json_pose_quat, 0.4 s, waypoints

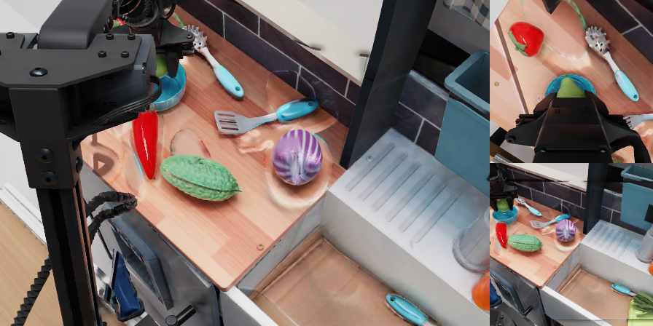R 271 285 47, 12 11 -99, 69 -73 0, 36. Camera 20 -137 608, 36 38 -85, 73 -68 0
{"arm": {"position": [0.271, 0.285, 0.047], "rotation": [0.030, -0.926, -0.368, -0.077], "gripper": 0.036}}

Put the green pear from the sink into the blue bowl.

{"arm": {"position": [0.268, 0.283, 0.037], "rotation": [0.026, -0.928, -0.366, -0.063], "gripper": 0.000}}
